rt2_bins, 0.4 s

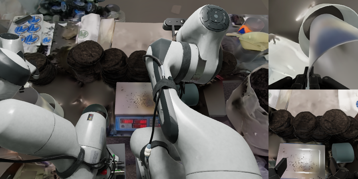R 348 -198 564, 47 1 -89, -2 -100 -2, 89. L 385 592 280, -21 32 -92, -89 -45 5, 6. Camera -109 -3 1092, 50 -5 -87, -6 -100 3

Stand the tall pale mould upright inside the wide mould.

0 128 128 128 128 128 128 1 128 128 127 127 128 128 254
